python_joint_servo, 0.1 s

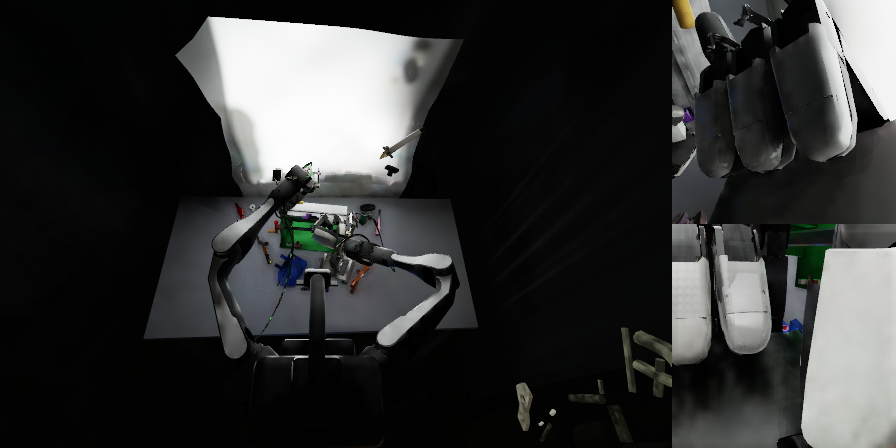R joints -36 -73 70 -32 25 -136, 534 -36 150, 80 -4 -60, -5 -100 -1, 22, tips 40 97 68, 43 49 73, 26 76 4, 40 74 -8, 53 73 -26. L joints -9 -101 104 21 61 79, 559 101 235, -40 17 -90, 81 -40 -44, 88, tips 31 -132 73, 32 -18 78, 20 -73 12, 33 -72 -2, 47 -71 -16. Camera -172 -18 1301, 51 -3 -86, -1 -100 2
right.servo_j([-0.633, -1.283, 1.221, -0.551, 0.441, -2.370])
right.gripper.move(0.022)
right.move_thumb(0.040, 0.097, 0.068)
right.move_index(0.043, 0.049, 0.073)
right.move_middle(0.026, 0.076, 0.004)
right.move_ring(0.040, 0.074, -0.008)
right.move_little(0.053, 0.073, -0.026)
left.servo_j([-0.165, -1.758, 1.816, 0.359, 1.065, 1.385])
left.gripper.move(0.088)
left.move_thumb(0.031, -0.132, 0.073)
left.move_index(0.032, -0.018, 0.078)
left.move_middle(0.020, -0.073, 0.012)
left.move_ring(0.033, -0.072, -0.002)
left.move_little(0.047, -0.071, -0.016)

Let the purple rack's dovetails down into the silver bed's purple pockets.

right.servo_j([-0.594, -1.260, 1.206, -0.654, 0.401, -2.216])
right.gripper.move(0.000)
left.gripper.move(0.094)
